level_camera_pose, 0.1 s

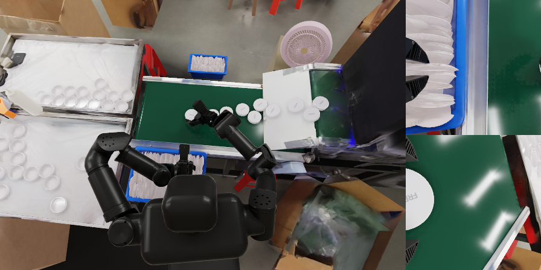R -98 1227 614, -64 61 46, 58 0 81, 94. L -104 1198 302, 3 91 42, 100 1 -9, 17. Camera 1245, -2 93 36, 100 2 0
R476807404436561546558500581094 L474799325503591542600501491017

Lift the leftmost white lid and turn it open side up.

R475807403436561546558500581094 L474800326504590543600500491015
